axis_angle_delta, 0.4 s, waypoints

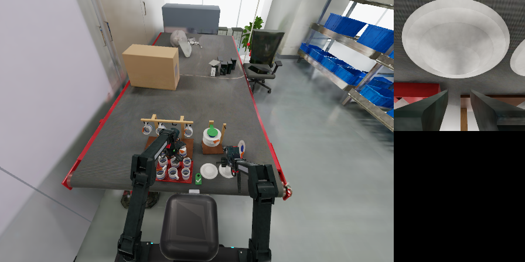R 516 -190 37, 59 6 -81, -11 99 0, 30. L 478 160 85, 5 -6 -100, 65 76 -1, 68. Camera -72 11 930, 69 1 -72, 6 -100 3

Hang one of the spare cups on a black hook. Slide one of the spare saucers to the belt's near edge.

right position: 0.0 -0.1 -0.2; rotation: 0.16 -0.49 -0.86 0.5; gripper: 3.0
left position: 0.1 -0.1 -0.1; rotation: 0.51 -0.58 -0.64 0.6; gripper: 6.8
